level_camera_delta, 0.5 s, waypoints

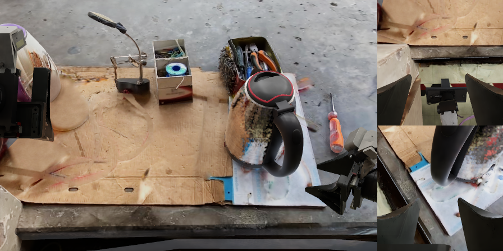R 260 569 274, -76 36 54, 57 -2 82, 60. L -269 397 271, 1 88 48, 100 0 -1, 87. Camera 705, -1 81 58, 100 1 0

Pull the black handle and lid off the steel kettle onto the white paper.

R498495500502501504499
